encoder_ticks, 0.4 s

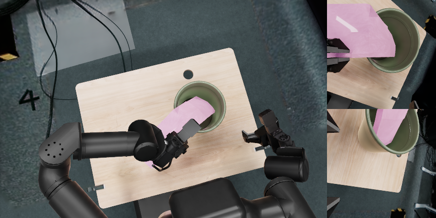R joints 36 -8 -18 -147 23 65 50, 262 -327 225, 55 15 -82, 29 -96 2, 107. L joints -88 31 -113 -127 114 34 47, 270 -30 270, 20 -36 -91, -87 -49 0, 9. Camera 184 63 1457, 18 -4 -98, -24 -97 0
2461,1960,1843,377,2312,2790,2616,107,1043,2404,767,601,3341,2438,2583,9

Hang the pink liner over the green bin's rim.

2461,1960,1843,377,2312,2790,2616,107,1132,2437,745,607,3163,2368,2543,0
